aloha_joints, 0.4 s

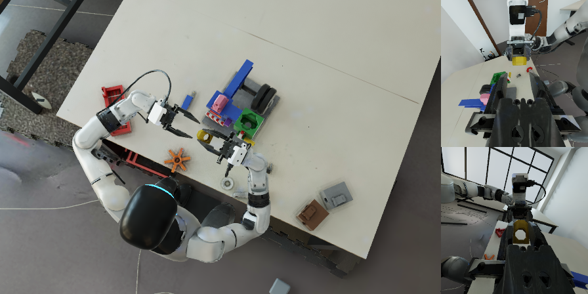R joints -42 -38 9 -8 51 14 59, 273 -7 303, 2 98 18, 96 -7 28, 29. L joints -85 71 -75 7 -81 -10 -64, 283 32 288, -3 -98 -18, -96 8 -27, 43. Camera 27 -169 1398, 21 9 -97, 41 -91 0
[-1.491, 1.242, -1.317, 0.123, -1.411, -0.177, -1.109, 0.51, -0.737, -0.661, 0.159, -0.133, 0.883, 0.242, 1.025, 0.34]

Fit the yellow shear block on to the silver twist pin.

[-1.494, 1.202, -1.324, 0.054, -1.389, -0.171, -0.998, 0.53, -0.737, -0.661, 0.159, -0.133, 0.883, 0.242, 1.025, 0.00]
